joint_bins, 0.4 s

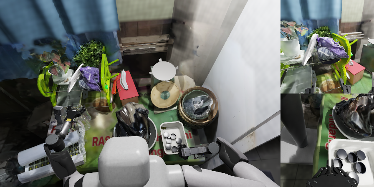R joints 81 108 -126 -114 17 -29 42, 190 -268 108, 13 71 -70, 98 2 21, 3. L joints 7 13 -31 -127 -7 47 -43, 466 328 325, 94 -24 -25, -25 -97 -1, 70. Camera -83 -36 1239, 55 -3 -83, -8 -100 -2

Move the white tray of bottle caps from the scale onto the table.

126 131 125 133 127 124 122 0 128 128 128 128 128 128 128 255
